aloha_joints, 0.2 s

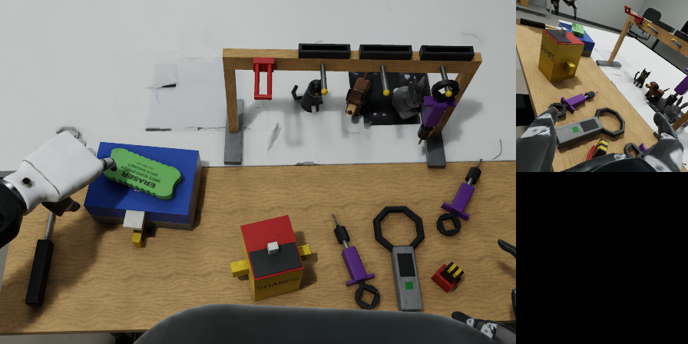R joints 18 -19 -13 -36 -3 10 6, 320 -255 154, 54 79 -28, 82 -43 37, 97, tips 5 80 162, 3 191 169, 0 109 113, -18 110 112, -34 114 112. L joints -41 70 -45 -13 34 -3 -23, 444 298 108, 13 -11 -99, 77 -62 17, 69, tips 15 76 167, 16 164 174, 13 100 115, 31 105 113, 47 106 109. Camera 103 25 872, 45 3 -89, 7 -100 0
[-0.715, 1.213, -0.784, -0.224, 0.599, -0.051, -0.395, 0.73, 0.015, 0.076, 0.167, 0.016, 0.164, 0.174, 0.013, 0.100, 0.115, 0.031, 0.105, 0.113, 0.047, 0.106, 0.109, 0.317, -0.340, -0.223, -0.623, -0.056, 0.166, 0.099, 1.00, 0.005, 0.080, 0.162, 0.003, 0.191, 0.169, 0.000, 0.109, 0.113, -0.018, 0.110, 0.112, -0.034, 0.114, 0.112]

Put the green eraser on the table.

[-0.794, 1.130, -0.782, -0.197, 0.489, 0.061, -0.528, 0.80, 0.015, 0.076, 0.167, 0.016, 0.164, 0.174, 0.013, 0.100, 0.115, 0.031, 0.105, 0.113, 0.047, 0.106, 0.109, 0.317, -0.340, -0.223, -0.623, -0.056, 0.166, 0.099, 1.00, 0.005, 0.080, 0.162, 0.003, 0.191, 0.169, 0.000, 0.109, 0.113, -0.018, 0.110, 0.112, -0.034, 0.114, 0.112]
